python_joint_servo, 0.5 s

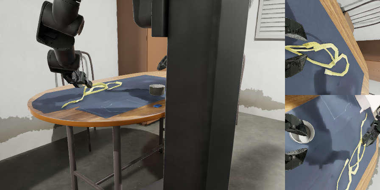R joints 29 -40 -11 -110 1 18 58, 310 -307 142, 31 55 -78, 87 -48 0, 32. L joints -19 18 -37 -58 15 3 -18, 529 58 44, 62 -57 -54, -68 -73 0, 36. Camera -678 561 329, 77 -58 -25, -60 -80 0
right.servo_j([0.498, -0.702, -0.187, -1.925, 0.023, 0.307, 1.019])
right.gripper.move(0.032)
left.servo_j([-0.336, 0.310, -0.646, -1.013, 0.254, 0.052, -0.319])
left.gripper.move(0.036)

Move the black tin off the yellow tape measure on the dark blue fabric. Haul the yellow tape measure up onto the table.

right.gripper.move(0.034)
left.servo_j([-0.120, 0.530, -0.550, -1.501, 0.354, 0.132, -0.279])
left.gripper.move(0.040)
